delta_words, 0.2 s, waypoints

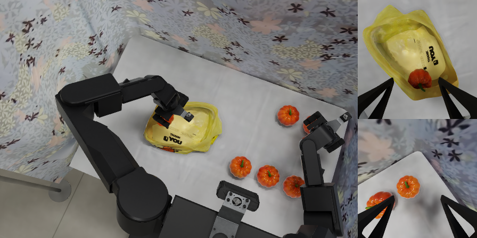R 563 1174 310, 45 83 32, 58 0 -82, 99. L -11 1180 373, 19 97 -12, -60 2 -80, 94. Camera 1297, 1 96 29, 100 -1 0

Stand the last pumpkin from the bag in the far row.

R right 0 tipaway 0 open 1 L left 33 down 4 away 18 tipnear 1 cw 2 tipleft 1 open 1
